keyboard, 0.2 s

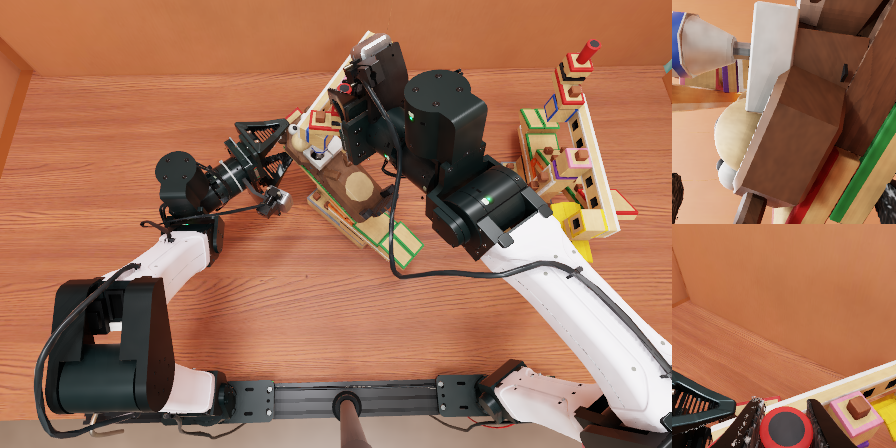R 8 419 334, -57 28 77, 81 0 59, 17. L -89 575 356, 78 1 62, 0 100 -1, 96. Camera 796, 0 94 34, 100 0 0

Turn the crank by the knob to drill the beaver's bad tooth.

R> s1 x3
